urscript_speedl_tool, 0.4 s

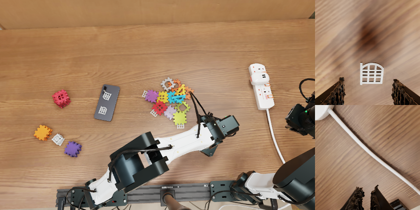R 451 764 186, -1 100 -2, 77 0 -64, 5. L 152 870 142, 5 100 1, 86 -3 -51, 46. Camera 908, -1 94 33, 100 1 0

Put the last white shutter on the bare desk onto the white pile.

speedl(in_tool([0.000, 0.000, 0.000, 0.00, 0.00, 0.00]), a=5) # right
rq_move(240) # right
speedl(in_tool([-0.001, 0.001, 0.001, 0.00, -0.01, 0.01]), a=5) # left
rq_move(119) # left
